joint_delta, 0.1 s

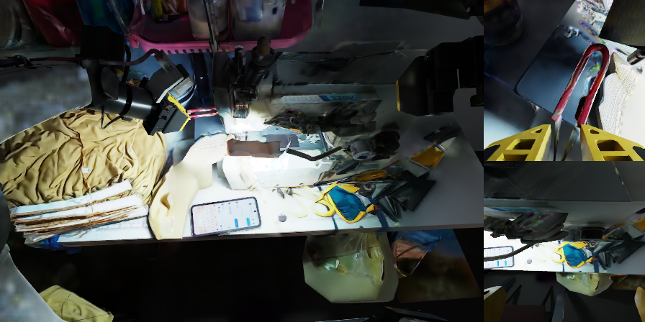R joints -12 76 99 -84 -6 -12, 272 -269 400, 48 1 -88, 3 -100 0, 94. L joints -5 113 78 -29 39 46, 441 92 177, 30 -65 -70, -88 -47 6, 20. Camera 57 2 639, 49 -6 -87, -7 -100 3

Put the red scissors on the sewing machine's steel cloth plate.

L496543532502508475497
